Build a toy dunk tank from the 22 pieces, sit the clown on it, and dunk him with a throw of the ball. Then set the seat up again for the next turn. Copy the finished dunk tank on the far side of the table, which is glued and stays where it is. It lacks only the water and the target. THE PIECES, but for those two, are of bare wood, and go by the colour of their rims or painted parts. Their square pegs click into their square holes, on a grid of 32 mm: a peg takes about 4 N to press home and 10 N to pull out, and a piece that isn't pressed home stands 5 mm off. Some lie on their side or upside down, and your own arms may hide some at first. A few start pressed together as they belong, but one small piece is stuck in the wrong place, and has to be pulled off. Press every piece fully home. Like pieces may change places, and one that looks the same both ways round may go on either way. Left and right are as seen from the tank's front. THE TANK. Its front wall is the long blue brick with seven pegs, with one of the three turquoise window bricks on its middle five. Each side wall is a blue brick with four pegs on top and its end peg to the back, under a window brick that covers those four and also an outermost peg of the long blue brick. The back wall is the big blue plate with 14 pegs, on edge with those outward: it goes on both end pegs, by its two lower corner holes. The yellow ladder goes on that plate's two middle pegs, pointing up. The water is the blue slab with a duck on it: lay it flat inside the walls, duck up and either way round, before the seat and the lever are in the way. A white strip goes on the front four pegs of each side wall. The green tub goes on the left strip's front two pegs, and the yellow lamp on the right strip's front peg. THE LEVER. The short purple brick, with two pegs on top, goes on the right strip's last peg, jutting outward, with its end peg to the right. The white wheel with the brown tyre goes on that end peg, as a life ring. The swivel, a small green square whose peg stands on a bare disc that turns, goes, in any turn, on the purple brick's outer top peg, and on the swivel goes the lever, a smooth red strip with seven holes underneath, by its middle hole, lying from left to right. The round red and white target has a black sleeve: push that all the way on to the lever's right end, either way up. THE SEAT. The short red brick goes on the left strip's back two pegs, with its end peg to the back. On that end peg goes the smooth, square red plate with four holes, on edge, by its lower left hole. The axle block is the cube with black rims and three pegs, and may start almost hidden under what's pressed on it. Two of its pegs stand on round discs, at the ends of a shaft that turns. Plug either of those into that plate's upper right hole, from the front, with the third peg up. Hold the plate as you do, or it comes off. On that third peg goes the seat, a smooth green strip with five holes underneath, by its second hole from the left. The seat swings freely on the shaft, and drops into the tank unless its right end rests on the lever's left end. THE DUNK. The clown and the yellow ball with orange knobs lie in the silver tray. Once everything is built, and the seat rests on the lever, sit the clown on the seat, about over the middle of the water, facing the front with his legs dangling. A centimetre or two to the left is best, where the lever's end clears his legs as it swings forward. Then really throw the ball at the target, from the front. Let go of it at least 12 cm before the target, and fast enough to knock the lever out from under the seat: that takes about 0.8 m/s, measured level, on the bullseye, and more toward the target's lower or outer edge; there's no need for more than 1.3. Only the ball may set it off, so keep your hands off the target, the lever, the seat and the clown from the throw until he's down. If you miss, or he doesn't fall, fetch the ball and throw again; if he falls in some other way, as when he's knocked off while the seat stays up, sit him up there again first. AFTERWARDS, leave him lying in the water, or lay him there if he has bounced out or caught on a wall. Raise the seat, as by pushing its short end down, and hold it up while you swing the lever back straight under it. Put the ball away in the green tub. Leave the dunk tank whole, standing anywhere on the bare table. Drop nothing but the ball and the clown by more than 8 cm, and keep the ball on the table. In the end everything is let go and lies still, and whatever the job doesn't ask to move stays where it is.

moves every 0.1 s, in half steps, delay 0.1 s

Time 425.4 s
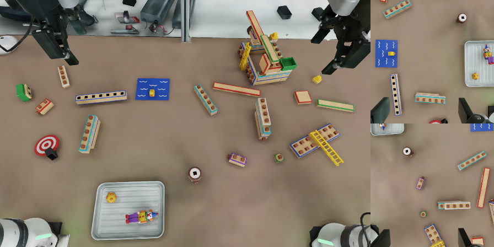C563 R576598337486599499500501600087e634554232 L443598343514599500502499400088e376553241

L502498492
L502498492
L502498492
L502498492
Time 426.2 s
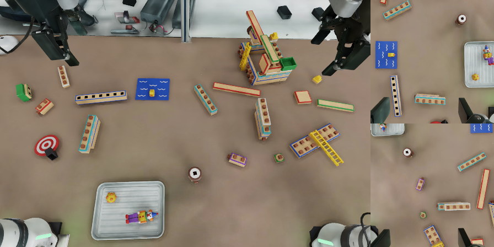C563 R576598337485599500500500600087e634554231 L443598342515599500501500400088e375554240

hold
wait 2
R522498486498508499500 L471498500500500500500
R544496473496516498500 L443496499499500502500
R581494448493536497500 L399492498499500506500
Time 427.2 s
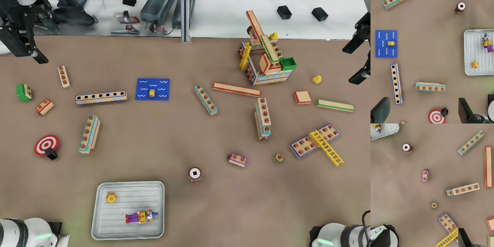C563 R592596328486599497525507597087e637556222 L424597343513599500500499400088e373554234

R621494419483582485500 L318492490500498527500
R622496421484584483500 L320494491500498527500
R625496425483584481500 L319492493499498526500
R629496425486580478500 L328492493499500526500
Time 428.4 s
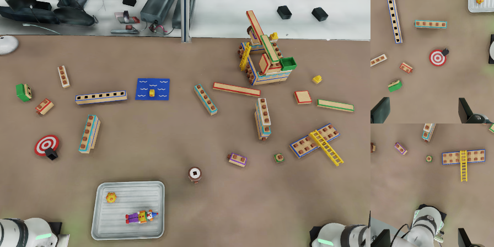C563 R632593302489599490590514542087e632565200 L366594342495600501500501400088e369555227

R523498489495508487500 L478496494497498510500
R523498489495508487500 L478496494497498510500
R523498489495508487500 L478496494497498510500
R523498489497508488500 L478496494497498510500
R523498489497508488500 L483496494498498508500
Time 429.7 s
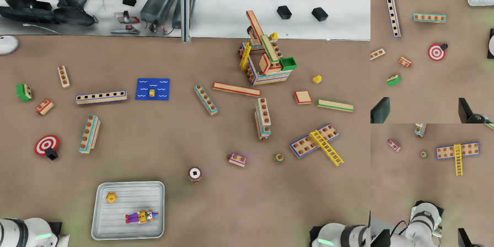C563 R635594300493599489592511538087e631565200 L363594341491600500501500400088e369556226

R502496501
R502496501
R502496501
R502496501
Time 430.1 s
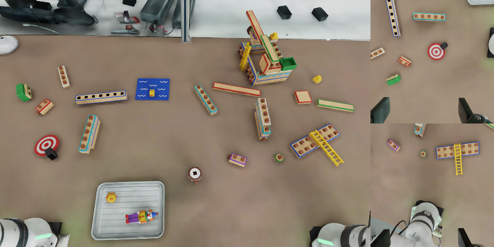C563 R635594300493599489592510538087e631565200 L364594341490600500501500400088e369556226

R501496503
R501496503
R501496503
R501496503
R501496503
R501496503 L512504517501490494500
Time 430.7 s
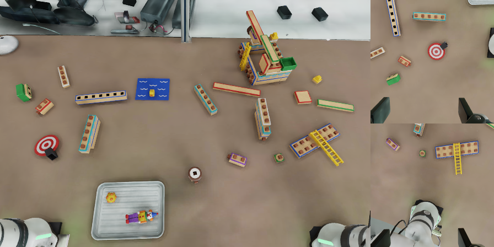C563 R635594300494599489592510537087e631565200 L363593341490600500501500400088e369556226

R501496503 L521510530504480487500
R501498503 L534516545507466477500
L543520558509456467500
L543526563507454463500
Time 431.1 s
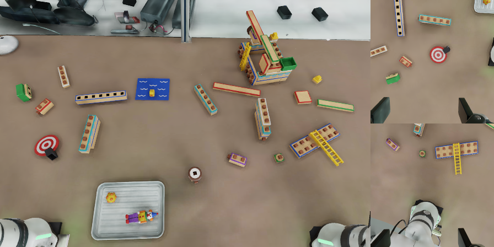C563 R635593300494599489592510537087e631565200 L365593343494600502513503401088e370555227

L541528562504458464500
L535528557502466468500
L532526553502472472500
L525520541501482480500
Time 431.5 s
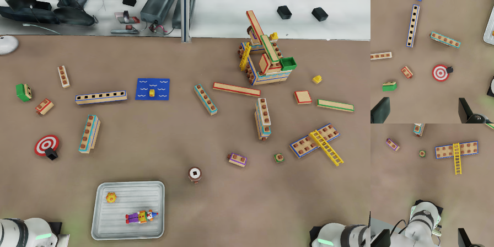C563 R635593300494599489592510537087e631565200 L370596349506600505534502406088e370555230

L519514529501490485500
L516510521502496487500
L515508520502498487500
L515508520502498487500
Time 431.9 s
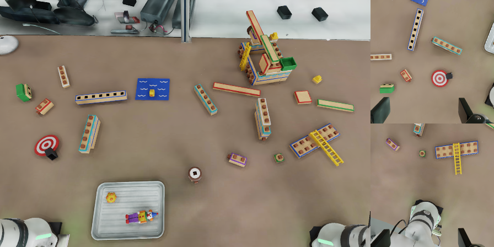C563 R635593300494599489592510537087e631565200 L371597351509599505538501408088e370555231

L513508519501498489500
L513508519503498490500
L513508519503498490500
L513508519503500490500
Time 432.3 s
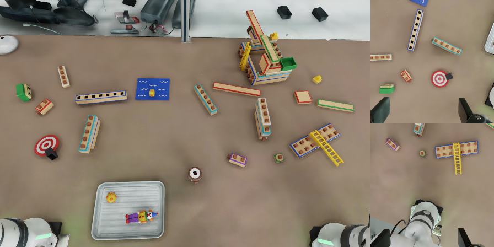C563 R635593300494599488592510537087e631565201 L371597351509599505539501408088e370555231

L512508517501500489500
L512508517501500489500
L512508517501500489500
L512508517501500489500
L512508517501500489500
L509508518502500492500
L506508514
L505506509
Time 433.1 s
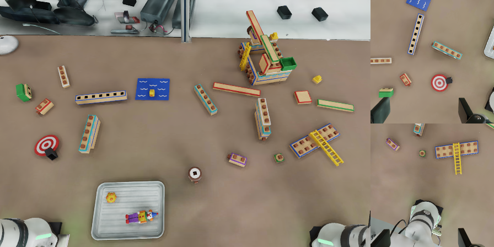C563 R635593300494599488592510537087e631565201 L372597353513599506539500408088e370554232

L505502504
L504500502
L504500502
L504500502
L504500502
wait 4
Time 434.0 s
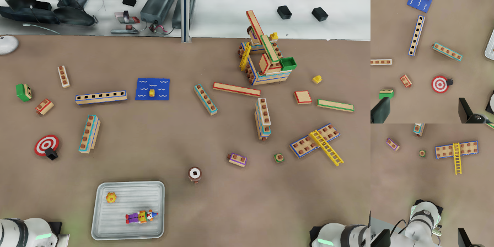C563 R635593300494599488592510537087e631565201 L373598354514599506540500408088e370554232

L512522508500502500470
L521544517499504502470
L537580529499504506470
L548608539497506510485
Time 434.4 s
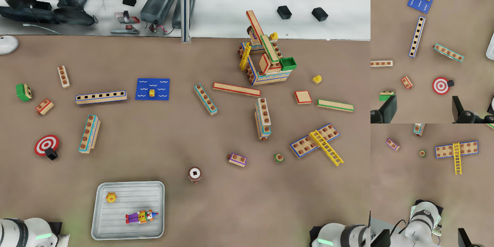C563 R635593300494599488592510537087e631565201 L374601355514599506539501408066e370554233

L558630546496508513500
L559640548496508518500
L558642550494508522500
L553642552494508526500
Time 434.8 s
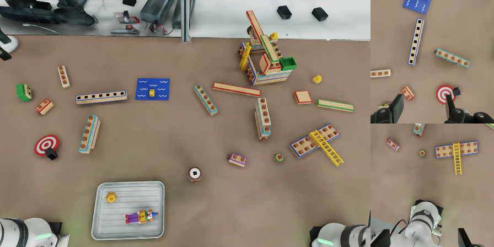C563 R635593300494599488592510537087e631565201 L384619363511599505533501406058e371554239

L550638553495508529500
L549638555495508529500
L549636555495510529500
L550636557495510529500
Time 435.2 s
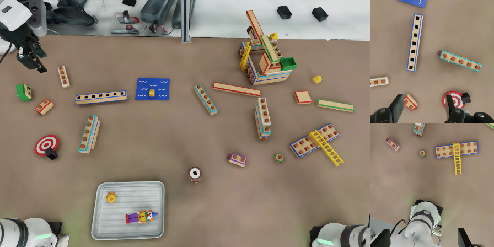C563 R635593300494599488592510537087e631565201 L393641370501600501527501404058e372553252

L551636560496510527500
L554634564496510527500
L556630569497510525500
L557628574495510524500
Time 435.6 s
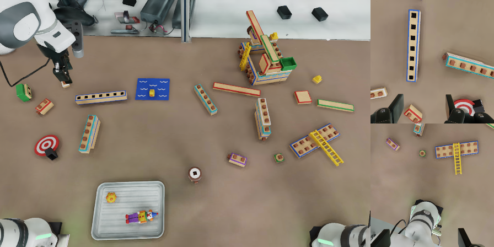C563 R635593300494599488592510537087e631565201 L400661376491600499522501402058e375556266

L560628578496510522500
L561628580497508521500
L558622579498506517500
L552614576499504515500
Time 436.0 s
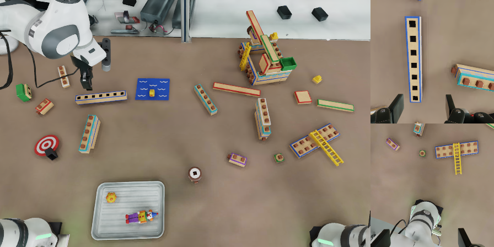C563 R635593300494599488592510537087e631565201 L411684384480598496515499401058e379565287

L532596562501502512500
L513582551502502510500
L495556538505500509500
L486536529505498507500
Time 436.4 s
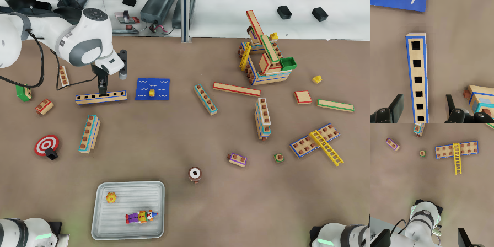C563 R635593300494599488592510537087e631565201 L417702390477597494513497401058e383575301

L486512524507498508500
L490498522507500508500
L493490519507500508500
L496488518506500505500
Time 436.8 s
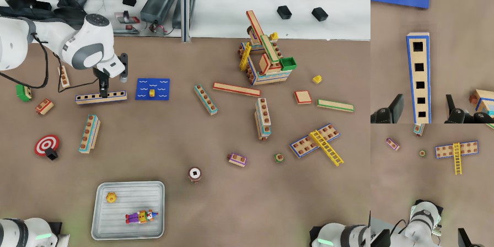C563 R635593300494599488592510537087e631565201 L415706391477597494513497401058e384578303

L496490518506498505500
L494490517506498505500
L494490517505498507500
L494490517505498507500
L495490515505498507500
L495490515505500507500
L495490515505500507500
L495490515505500507500
L495490515505500507500
L493490514505500507500
L496492513505498504500
L497494507
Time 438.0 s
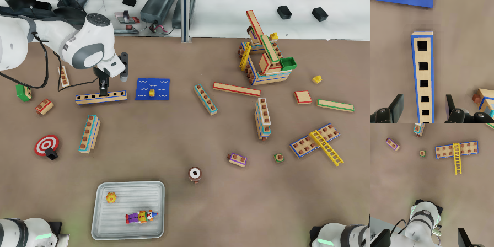C563 R635593300494599488592510537087e631565201 L415705392476597496512499401058e384578303

L497496505
L496496503
L496498503
L496498503
L496498503
L496498503
L496498503
L496498503
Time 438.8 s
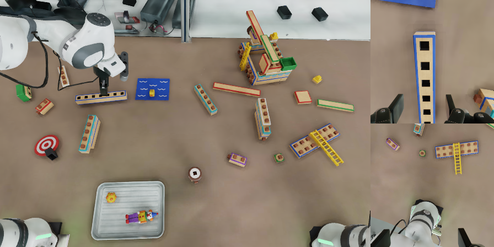C563 R635593300494599488592510537087e631565201 L415705393475597496513500401058e384578303

hold
hold
hold
hold
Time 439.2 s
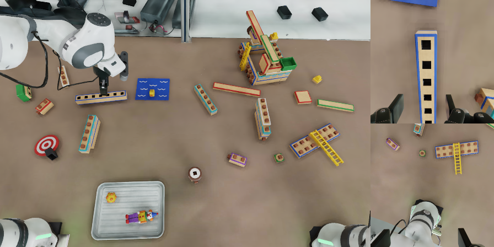C563 R635593300494599488592510537087e631565201 L415705393475597497513500401058e384578303

hold
hold
hold
L496530498
L493552497501500498500
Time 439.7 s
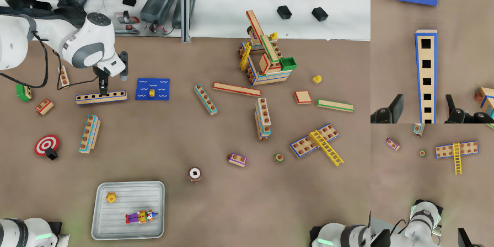C563 R635593300494599488592510537087e631565201 L414705393474597496513500401058e384578304

L493556497
L491560500
L488554501
L487546500504502495500
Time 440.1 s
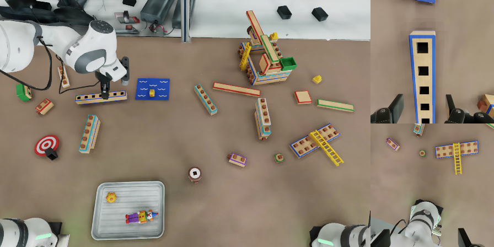C563 R635593300494599488592510537087e631565200 L414712392474596496513499401058e384581306

L488538501504502495500
L489530499
L489526495
L489522495
